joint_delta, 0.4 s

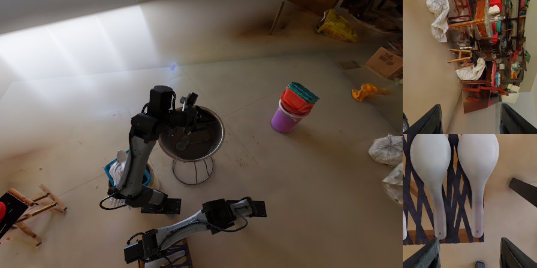R joints 112 128 110 -65 -1 3, -174 200 445, -6 11 -99, 95 31 -3, 51. L joints -21 83 119 -65 61 -55, 211 -12 874, 7 -97 -23, -14 -24 96, 47. Camera -133 8 1352, 52 2 -85, 3 -100 0

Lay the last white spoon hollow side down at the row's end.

R500485504496500500501 L500500500500500500501
